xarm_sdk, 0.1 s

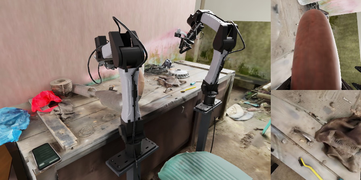R 271 -371 312, 50 18 -85, 59 -79 18, 93. L 411 52 278, 40 -87 -29, -11 -36 93, 37. Camera -410 685 519, 68 -63 -38, -68 -73 0
right.set_servo_cartesian([271.4, -370.6, 312.0, 168.2, -30.1, 42.9])
right.set_gripper_position(845)
left.set_servo_cartesian([410.5, 51.9, 277.9, 107.5, -13.8, 20.6])
left.set_gripper_position(338)

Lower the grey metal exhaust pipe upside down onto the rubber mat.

right.set_servo_cartesian([271.7, -370.8, 312.1, 168.3, -30.0, 42.9])
right.set_gripper_position(850)
left.set_servo_cartesian([398.3, 58.9, 287.0, 111.9, -21.6, 9.6])
left.set_gripper_position(162)
